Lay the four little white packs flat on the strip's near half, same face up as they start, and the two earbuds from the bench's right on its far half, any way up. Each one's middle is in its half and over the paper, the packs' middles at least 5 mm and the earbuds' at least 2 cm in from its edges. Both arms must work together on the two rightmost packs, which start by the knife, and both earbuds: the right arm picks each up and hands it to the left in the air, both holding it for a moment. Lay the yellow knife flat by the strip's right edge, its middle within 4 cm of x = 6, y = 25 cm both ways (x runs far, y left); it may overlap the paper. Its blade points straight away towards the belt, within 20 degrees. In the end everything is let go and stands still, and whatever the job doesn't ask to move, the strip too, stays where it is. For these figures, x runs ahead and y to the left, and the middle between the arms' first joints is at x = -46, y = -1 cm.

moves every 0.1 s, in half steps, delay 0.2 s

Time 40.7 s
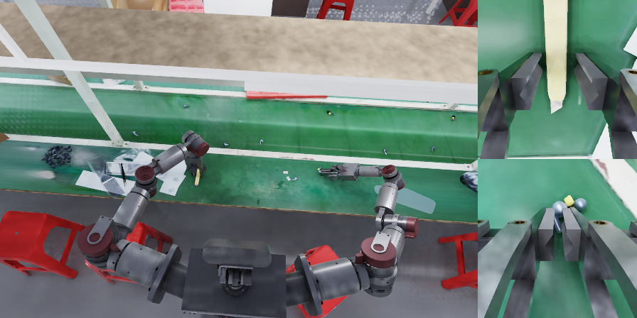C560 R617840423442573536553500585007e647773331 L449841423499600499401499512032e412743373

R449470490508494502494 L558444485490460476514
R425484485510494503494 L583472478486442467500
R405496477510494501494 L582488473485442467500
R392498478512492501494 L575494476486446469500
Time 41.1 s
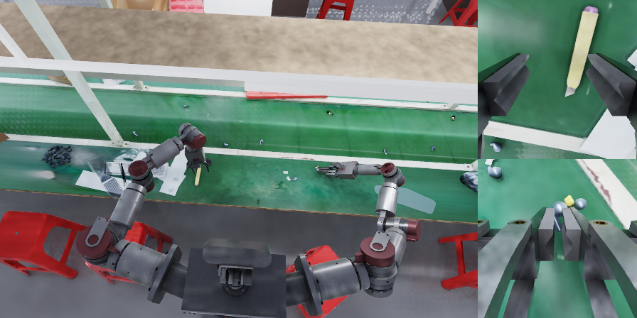C560 R608833421441572537551498586007e648776327 L460829420515599495403514481054e406739375

R391502475512492503494 L566496479487450473500
R388500477512492503494 L564496479487452473500
R390498477512492503494 L561498482487454473500
R388498477513492504494 L557500481488456476500
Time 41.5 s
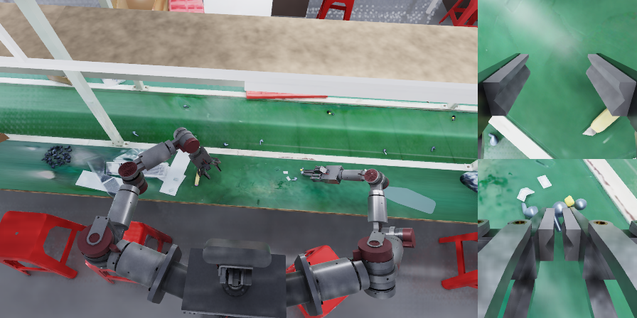C560 R585832417438568540547491588006e644784320 L477828414538592496424529442054e396744375

R386498476513492504494 L557500481489458478500
R386498476512492503494 L557500481491462479500e469542485
R388496477512492503494 L559504481493468481500e487542486
R386496478513492504494 L565508477492472483500
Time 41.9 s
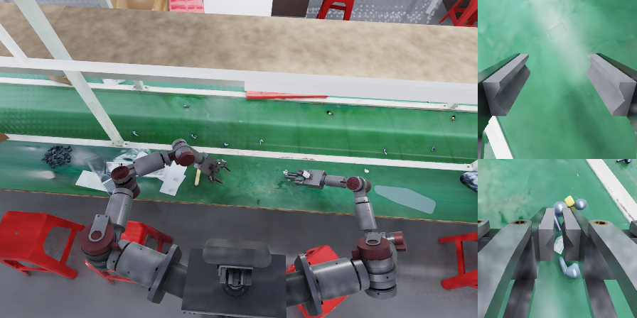C560 R565831414435563543543484589006e638790316 L488827411552585502449533421054e389749374

R388496479512492503494 L546512484496484491500
R384494476512492503494 L532512488
R384492478513492504494 L516506494
R384494478513492506494 L507502496
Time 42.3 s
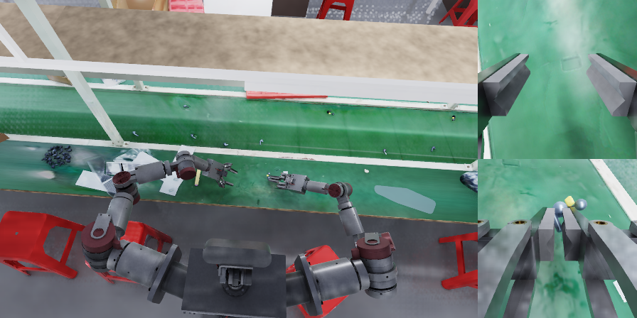C560 R540831409432557545538476589006e628795314 L500828408560580509466535412054e389755372

R392494478511492505494
R402494479510494503494
R421494484508496502494
R437494488507496504494
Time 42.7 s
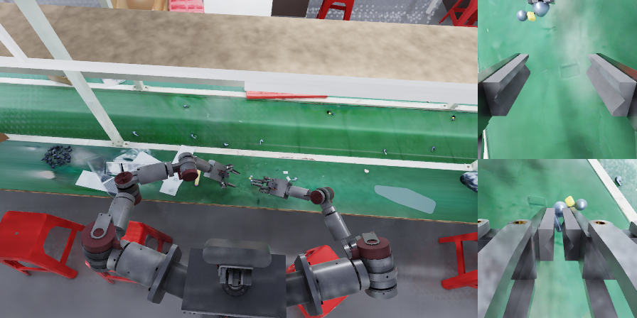C560 R518831404428552546534469589006e618799312 L501828407560580509466535413054e390755372

R457494492505496504494
R471496494
R486496498
R494496500
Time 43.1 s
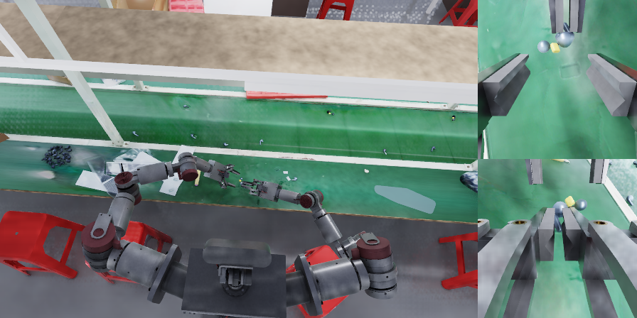C560 R509830403426550546533467589006e612800312 L501828407560580509466535413054e390755372

hold
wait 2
L509506498
L518514497
L522518496
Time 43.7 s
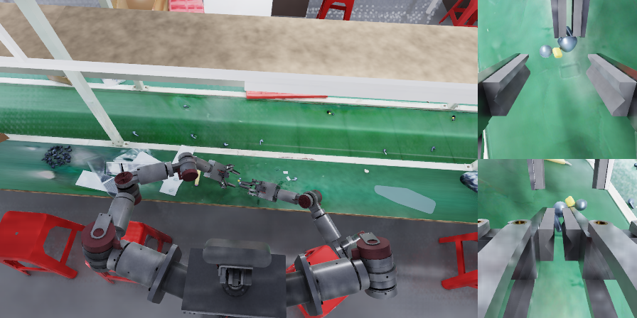C560 R508830402426550546533467589006e611800312 L501829407560580509466535412054e391756372

L519520497
L511512497
L505504497
hold
